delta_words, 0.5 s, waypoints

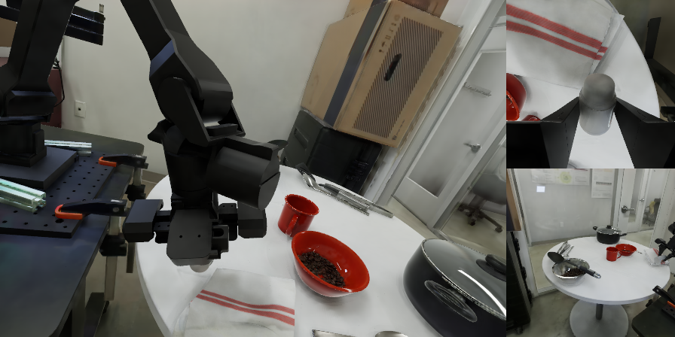R 1 279 309, 24 95 21, -96 27 -8, 35. Camera 359, 11 37 92, 96 -29 0

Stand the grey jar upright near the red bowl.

R right 65 up 13 away 13 tipnear 26 ccw 25 tipright 20 close 6
